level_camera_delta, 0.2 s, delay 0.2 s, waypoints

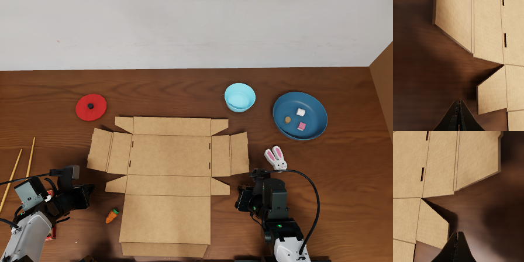R 151 843 169, -35 74 58, 90 43 1, 0. L -332 846 175, 35 75 56, 91 -42 -1, 0. Camera 896, 1 91 41, 100 -1 0

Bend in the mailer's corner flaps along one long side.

R497523496499501500500 L506519501500501497500
